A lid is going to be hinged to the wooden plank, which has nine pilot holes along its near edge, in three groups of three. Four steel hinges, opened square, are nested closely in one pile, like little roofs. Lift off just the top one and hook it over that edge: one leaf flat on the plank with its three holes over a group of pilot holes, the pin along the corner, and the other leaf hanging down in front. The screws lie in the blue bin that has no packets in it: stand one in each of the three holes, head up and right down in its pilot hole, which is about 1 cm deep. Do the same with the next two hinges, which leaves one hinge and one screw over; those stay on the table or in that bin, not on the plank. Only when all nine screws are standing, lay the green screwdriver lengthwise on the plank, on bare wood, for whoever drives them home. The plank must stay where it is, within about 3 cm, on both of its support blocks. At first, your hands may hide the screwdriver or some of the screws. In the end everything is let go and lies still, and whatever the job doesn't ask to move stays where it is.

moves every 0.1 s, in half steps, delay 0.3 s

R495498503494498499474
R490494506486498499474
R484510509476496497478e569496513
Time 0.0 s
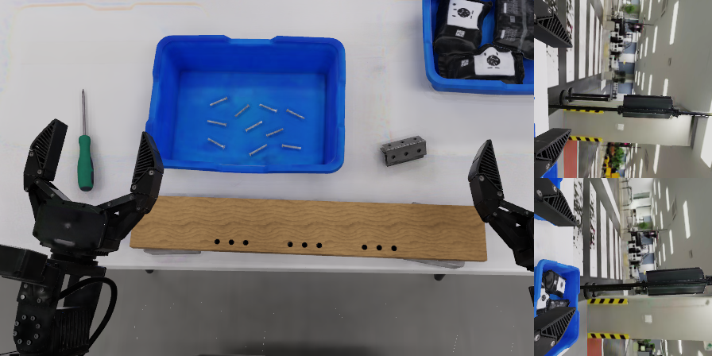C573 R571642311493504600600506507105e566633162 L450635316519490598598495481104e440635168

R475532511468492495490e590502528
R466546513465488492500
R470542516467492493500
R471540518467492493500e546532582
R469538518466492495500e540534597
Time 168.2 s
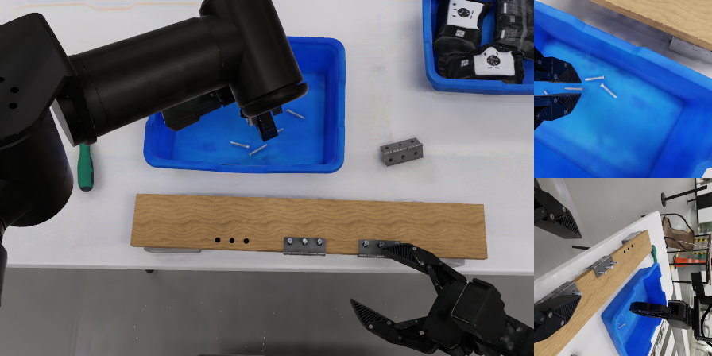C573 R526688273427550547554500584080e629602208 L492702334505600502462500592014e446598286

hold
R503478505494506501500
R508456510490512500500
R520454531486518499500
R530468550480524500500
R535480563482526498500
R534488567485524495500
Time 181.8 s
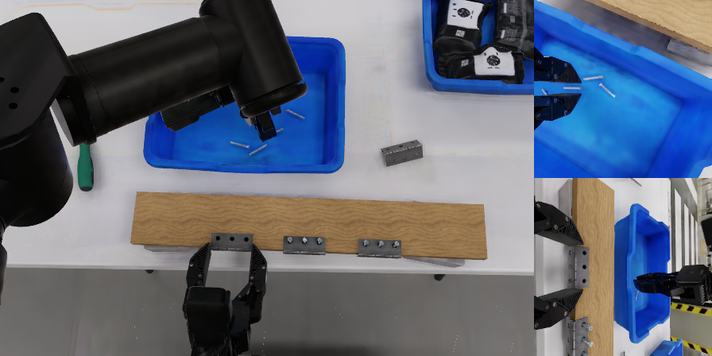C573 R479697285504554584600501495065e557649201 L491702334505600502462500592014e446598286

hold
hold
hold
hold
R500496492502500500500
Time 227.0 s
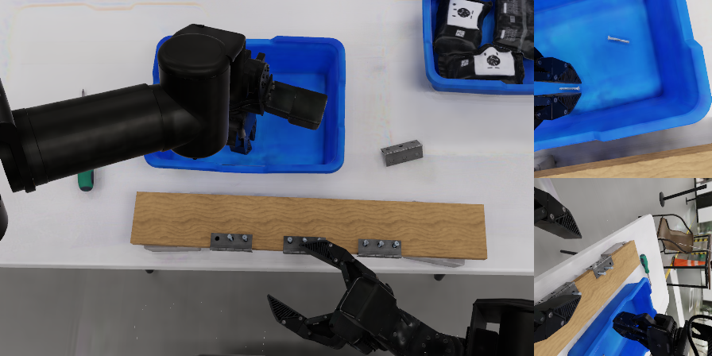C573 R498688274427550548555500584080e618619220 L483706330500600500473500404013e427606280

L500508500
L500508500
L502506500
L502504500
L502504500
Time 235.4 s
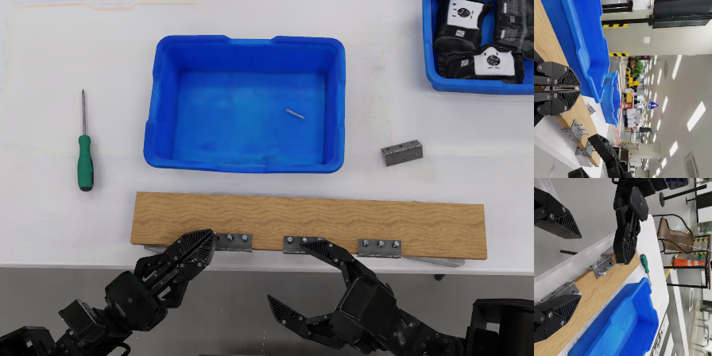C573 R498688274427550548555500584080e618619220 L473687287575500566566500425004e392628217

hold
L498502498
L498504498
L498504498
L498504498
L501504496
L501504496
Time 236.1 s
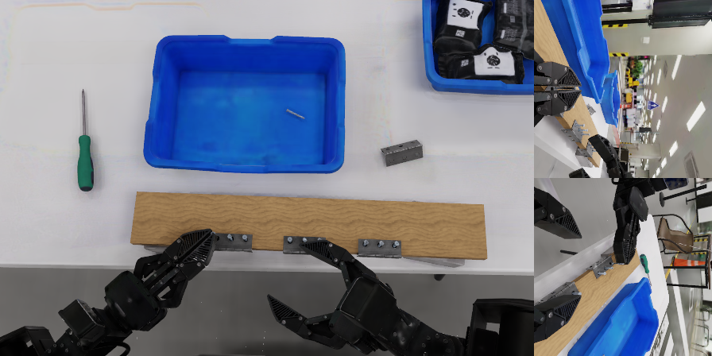C573 R498688274427550548555500584080e618619220 L473687287575500566566500425004e393628217

L500504498
L500504498
L500504498
L500504498
L500504498
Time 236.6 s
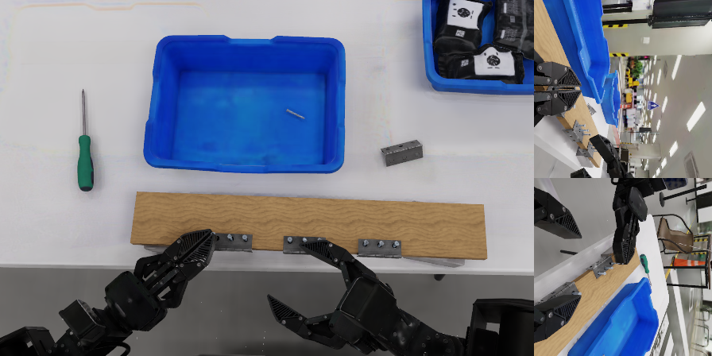C573 R498688274427550548555500584080e618619220 L473688287575500566566500425004e393628217

L500504498
L500504498
L500504500
L500504500
L500506500
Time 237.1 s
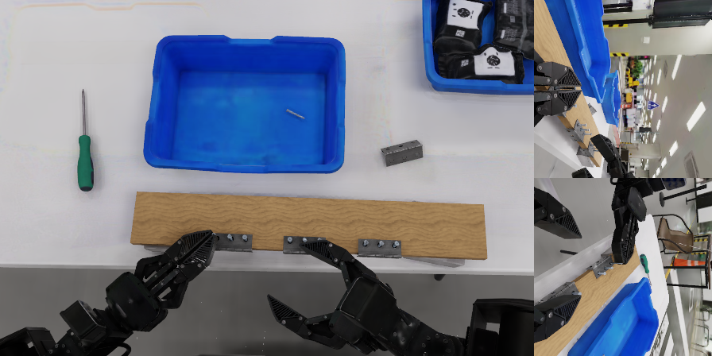C573 R498688274427550548555500584080e618619220 L473688287575500566566500425004e394629217

L502506500
L502508500
L500508500
L500508502
L500508502
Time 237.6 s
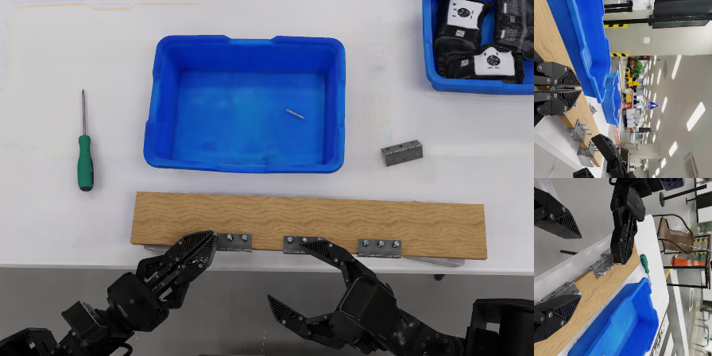C573 R498688274427550548555500584080e618619220 L473689287575500566566500425004e394630217

L500506500
L500504500
L500504500
hold
hold
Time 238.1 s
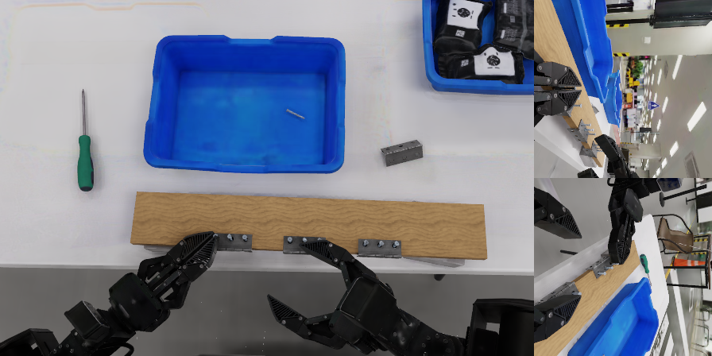C573 R498688274427550548555500584080e618619220 L473691287575500566566500425004e395631217

hold
hold
L500502500500498498514
L500500500500498498510
L500500500500500500507
hold
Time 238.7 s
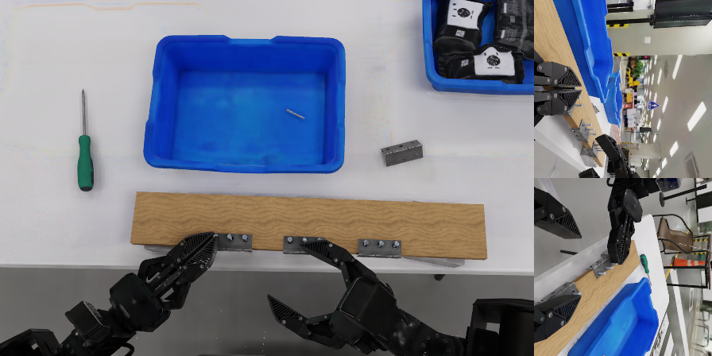C573 R498688274427550548555500584080e618619220 L473691287575500567567500425005e396631217

hold
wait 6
L489478495492498500500
L477458491485494501500
L461454500477490503500
L457464511468486505500
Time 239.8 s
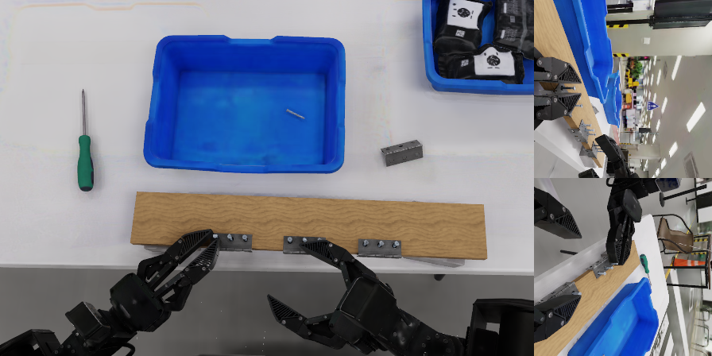C573 R498688274427550548555500584080e618619220 L473690287574501567567499426013e395629217

L452474524467484509500
L457480527469482510500
L456486533471482510540
L455490535471482510540
L455492539473480512537
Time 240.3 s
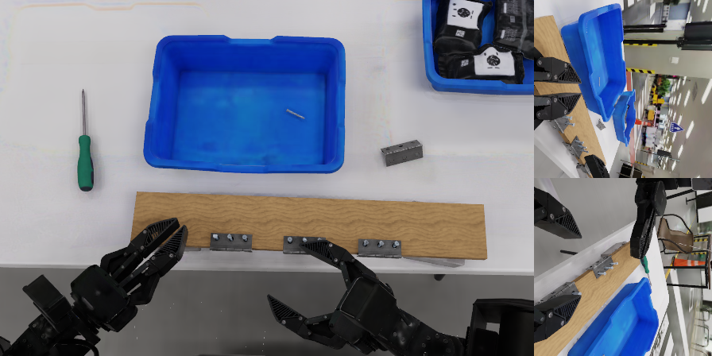C573 R498688274427550548555500584080e618619220 L460684291564523573577487437013e379608217

L457492540475480513519
L455494539475482513509
L454494541475482513500
L454494543474480515500
L454494543474480515500
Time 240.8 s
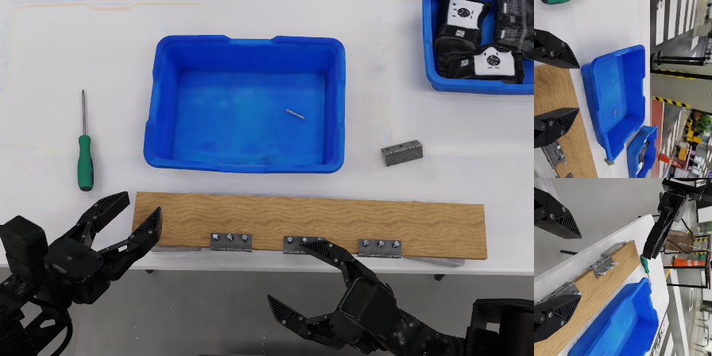C573 R498688274427550548555500584080e618619220 L447684299546550574588482457058e373591221

L454494543475480513500
L451496545477478513500
L447498546477478513500
L447500548477478511500
L444502549477478511500
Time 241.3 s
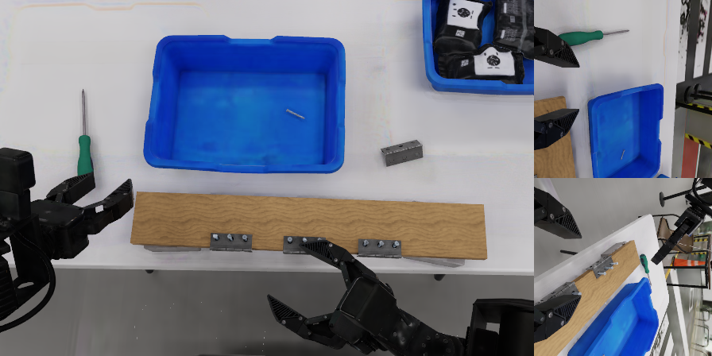C573 R498688274427550548555500584080e618619220 L433686309524573564597485480060e372582223

L449506546477480511500
L468500534488488508500
L476506527490492506500
L475518519485490505500
L476514523487490503500
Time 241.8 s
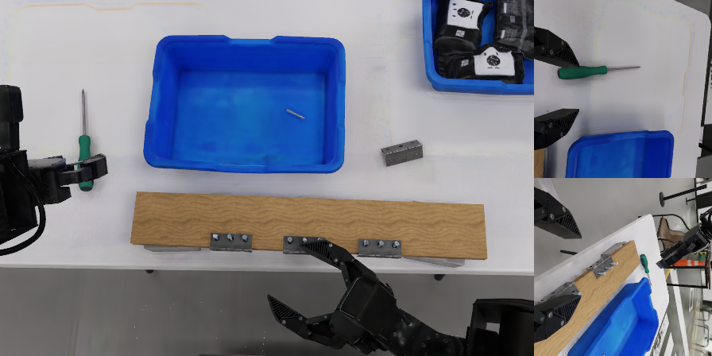C573 R498688274427550548555500584080e618619220 L420688318505587549600493501060e374588229

L477510522491492504500
L487504513493496503500e510526510
L496506507e509524506
L498514502496498501500
L496518499493498503500
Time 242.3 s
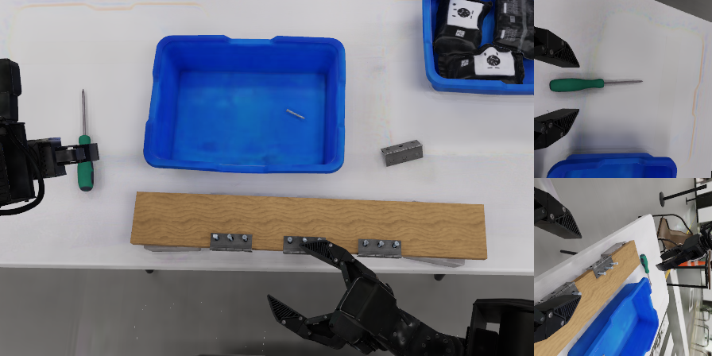C573 R498688274427550548555500584080e618619220 L415692322499592539600498508060e377595234

L497514503
L497512503498498502500
L500514502496498501500
L500506502
hold
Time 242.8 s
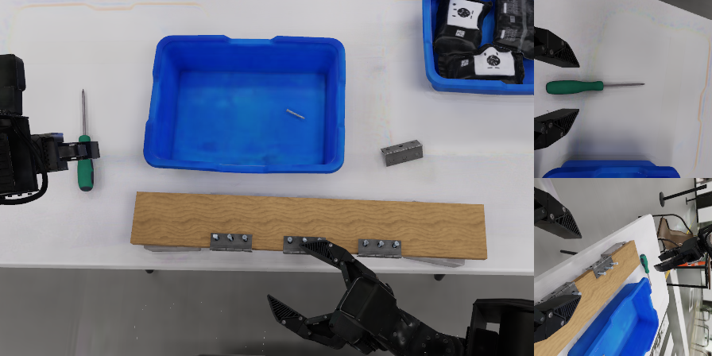C573 R498688274427550548555500584080e618619220 L414695323497593536600499510060e378600235

hold
hold
L499518496500496500500
L496534491500492500500
L498532489498494500500
L499528494500496500500
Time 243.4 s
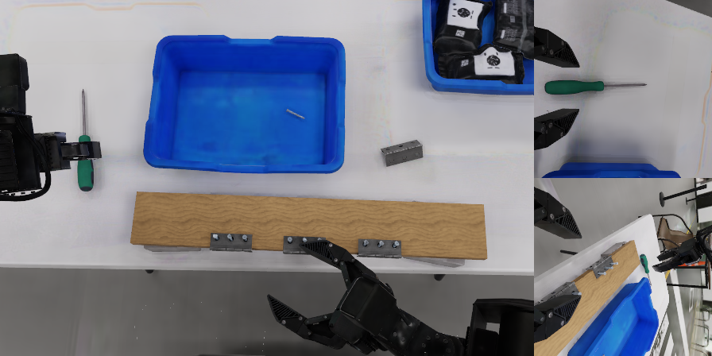C573 R498688274427550548555500584080e618619220 L414696323497594534599500511060e379602236

L498526498500496500500
L502528492
L501516496500498500500
L500514498
L500516498
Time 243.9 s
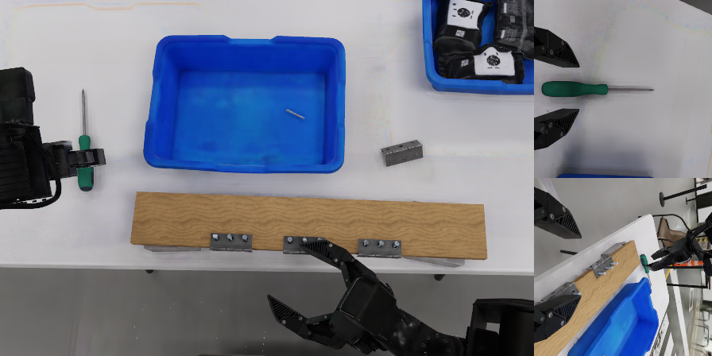C573 R498688274427550548555500584080e618619220 L413703322495594534599500516060e381605236

L502518498
L500512498
L502512498
L500514498
L503510497500500500460
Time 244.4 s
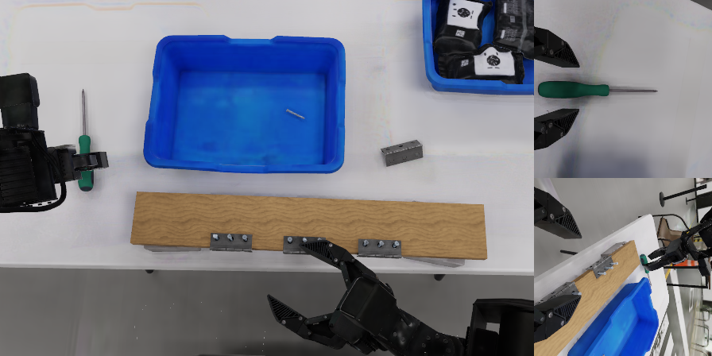C573 R498688274427550548555500584080e618619220 L413707322495594534599500516060e381606236

L500504498500500500460
L502502500500500500461
L502502498500500500479
L502502498500500500487
L502502498500500500487
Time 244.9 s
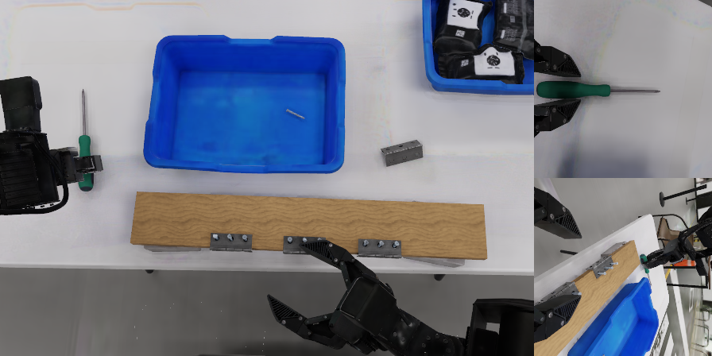C573 R498688274427550548555500584080e618619220 L413708322494594534599500517029e382607236

L500502500500500500487
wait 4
L502480498500504500490
L504456499500510498490
L508438500501522496490
L512434501503532497490
L517442496503538497490
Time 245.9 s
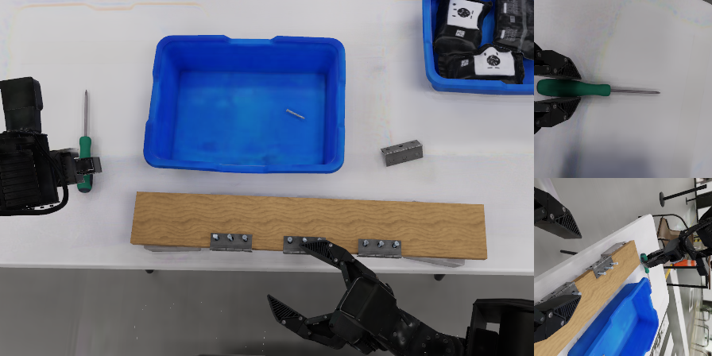C573 R498688274427550548555500584080e618619220 L414707321495594533599500514026e381606236

L524448493501538496490
L526454491500538498490
L529456490502538498490
L530460486502538498490
L532462485502538498490
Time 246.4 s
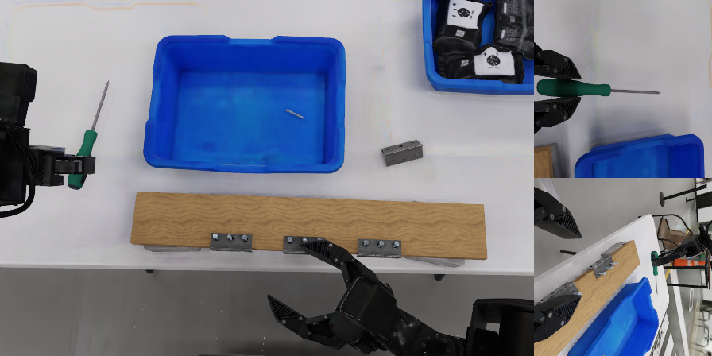C573 R498688274427550548555500584080e618619220 L419694318509594533599496484026e377597235

L534466483500538498490
L537468481500538500490
L537474480500538500490
L540478478500538500490
L538482476500538502490
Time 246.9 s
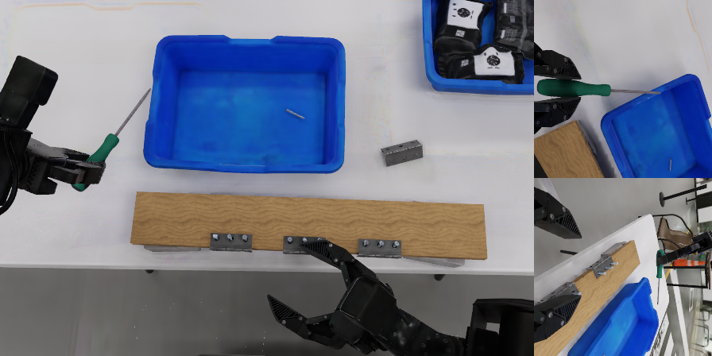C573 R498688274427550548555500584080e618619220 L427685314522594528587494451026e376592235

L542484476500538502490
L546490475500538500490
L546492475502540500490
L549494474502540500490
L551494474502538498490
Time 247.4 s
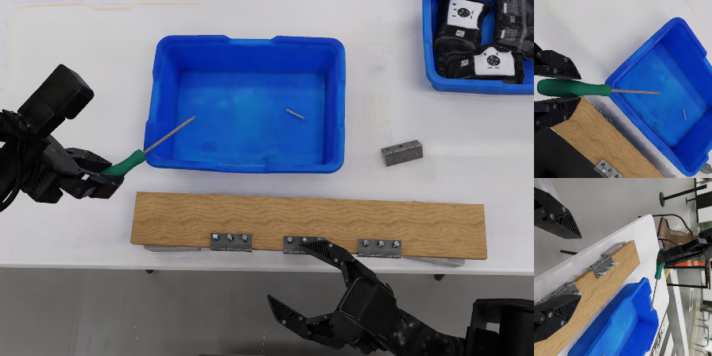C573 R498688274427550548555500584080e618619220 L437681308529594518565495424026e377592237

L548500478502538498490
L544504477502538500490
L544508477502538498490
L541512480502538498490
L532522485502534500490e511524506
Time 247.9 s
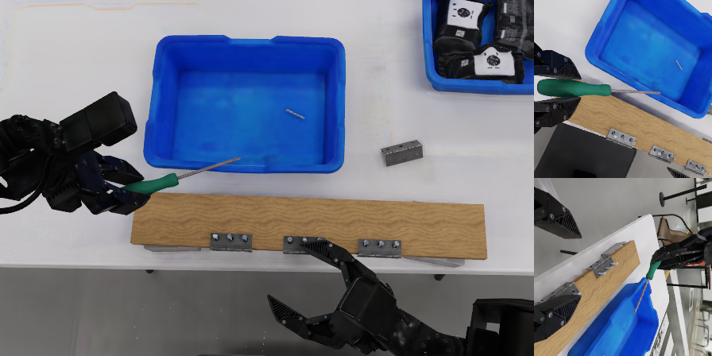C573 R498688274427550548555500584080e618619220 L448681302533594509535497406026e378594239

L523524489502528500490e509524504
L515524489500522498490
L510514494500514500490
L503514497500506500490
L502514500500506500490
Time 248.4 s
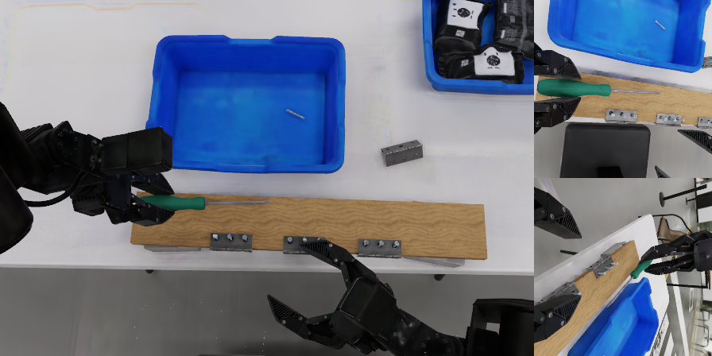C573 R498688274427550548555500584080e618619220 L456685298535594501504500400026e380598242

L500516500
L502514498500504500490
L500514500502506500490
L500514498
L501508496
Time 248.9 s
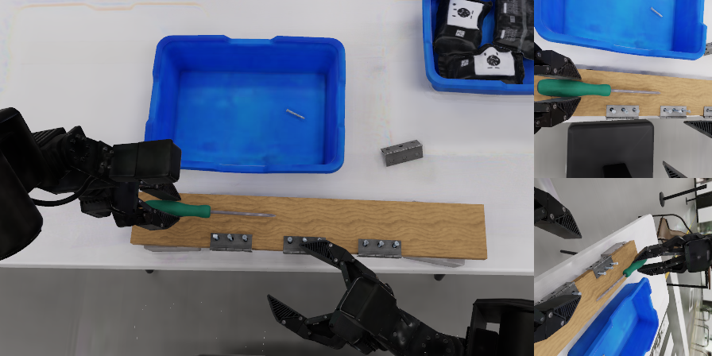C573 R498688274427550548555500584080e618619220 L457689297535594499498500400026e381600242

hold
hold
hold
L500504502
L499508504
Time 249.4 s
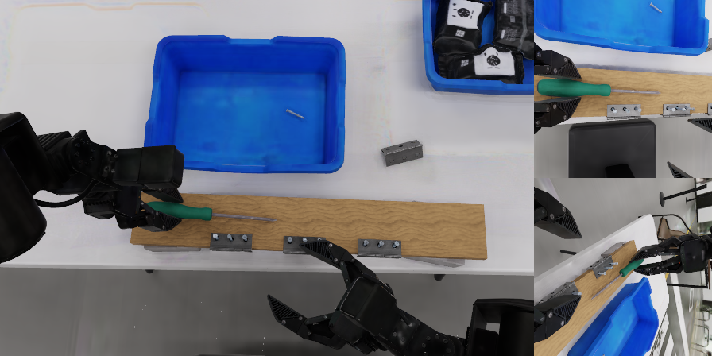C573 R498688274427550548555500584080e618619220 L458691297534594498495500400026e381601242

L500510502
L500508500
L500504500
L500502500
L500504500
L502504500
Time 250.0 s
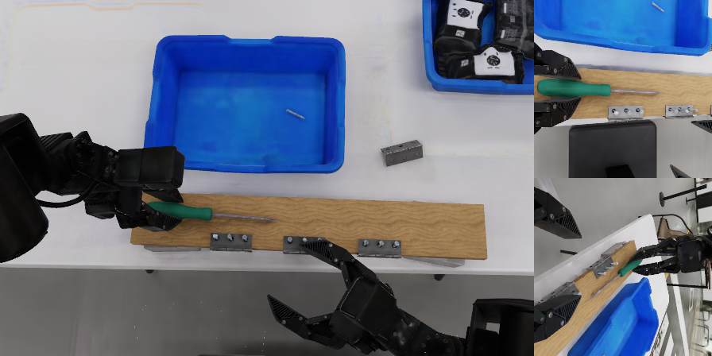C573 R498688274427550548555500584080e618619220 L457693297534594498495500400026e382601243

L502504500
L500500500
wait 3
L500500500500500500519
L500500500500500500519
L500500500500500500516
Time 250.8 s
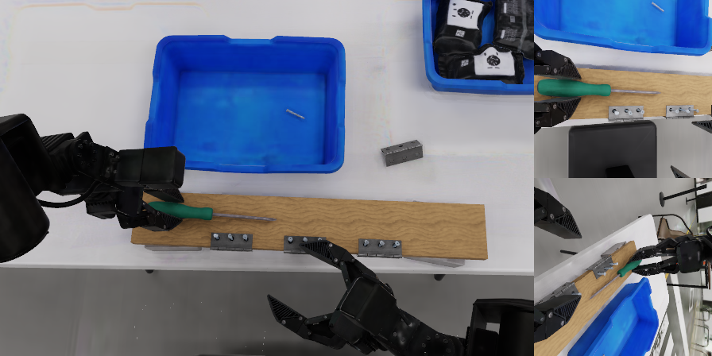C573 R498688274427550548555500584080e618619220 L457693297534594499495500400026e382602243

L500500500500500500506
hold
hold
hold
hold
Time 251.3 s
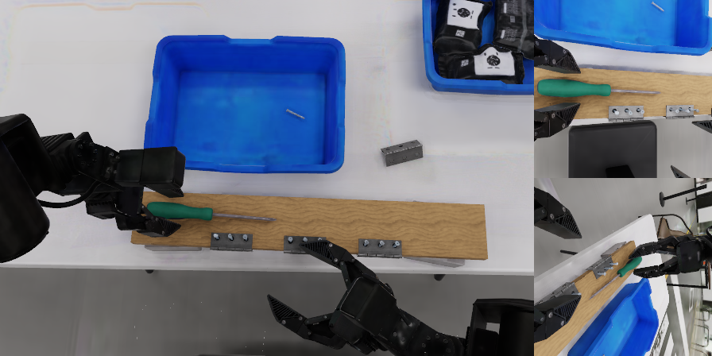C573 R498688274427550548555500584080e618619220 L457693297534594499495500400043e382601243

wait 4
L500488500
L500478500
L500460502
L499450504502500498500
L499442504
L496440499
L496436499
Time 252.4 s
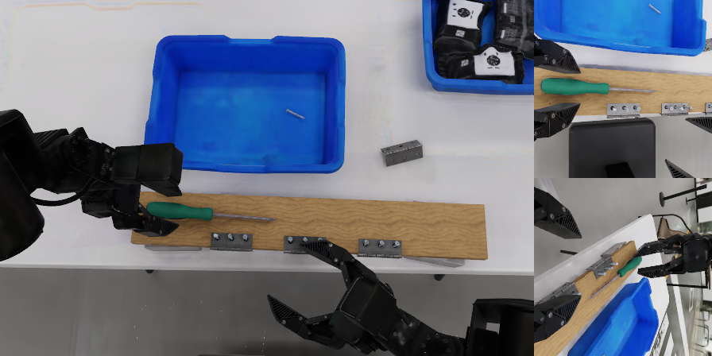C573 R498688274427550548555500584080e618619220 L458688297535594498495500400043e381599242

L495436497502500498500
L490440490502500498527
L483444484500502500527
L485468484500500502520
L488490489502500502507
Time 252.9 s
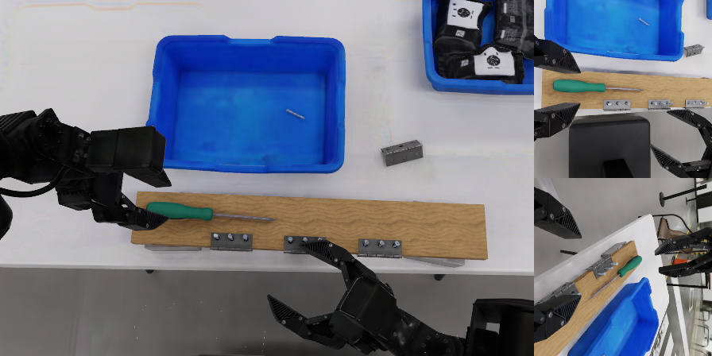C573 R498688274427550548555500584080e618619220 L457673296536593499495501400047e378593240

L491500486
L491502486
L491504486
L491504486498498502500
L494502489
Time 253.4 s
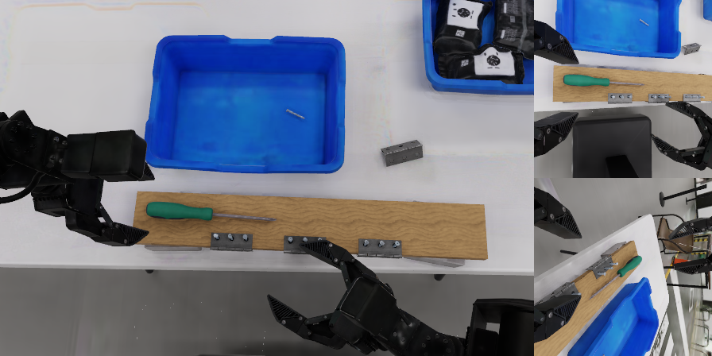C573 R498688274427550548555500584080e618619220 L454668292535594500495501400069e375587236

L497500495
hold
hold
hold
hold
